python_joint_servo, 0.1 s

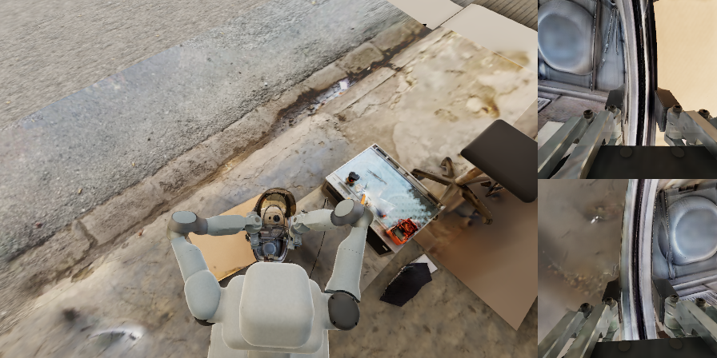R joints -156 -73 61 88 -7 14 -19, 321 -79 102, -17 22 -96, 15 97 20, 26. L joints -5 -55 83 -96 24 -6 62, 316 125 128, -11 4 -99, -21 98 6, 25. Camera 47 15 1568, 44 2 -90, 5 -100 0
right.servo_j([-2.730, -1.269, 1.066, 1.529, -0.118, 0.247, -0.338])
right.gripper.move(0.026)
left.servo_j([-0.081, -0.960, 1.450, -1.673, 0.420, -0.111, 1.089])
left.gripper.move(0.025)

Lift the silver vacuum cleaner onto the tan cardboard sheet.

right.servo_j([-2.738, -1.283, 1.079, 1.514, -0.107, 0.247, -0.343])
right.gripper.move(0.000)
left.servo_j([-0.089, -0.939, 1.450, -1.674, 0.420, -0.136, 1.076])
left.gripper.move(0.000)
